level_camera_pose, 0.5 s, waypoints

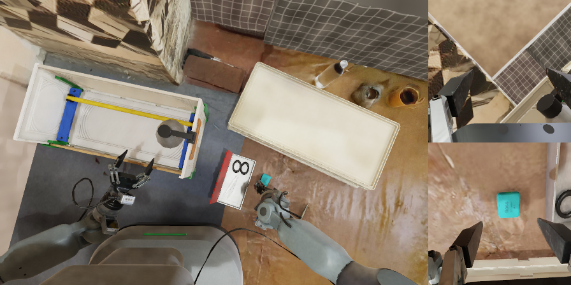R 212 1054 -95, 13 97 22, -89 1 45, 69. L -235 722 24, 55 -27 79, 70 67 -26, 89. Camera 1137, -2 100 9, 100 2 0
R553763226513597522411501545069 L441681256555473579570567474089

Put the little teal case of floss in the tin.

R554781230513596523411501546070 L441681256555473579570567474088
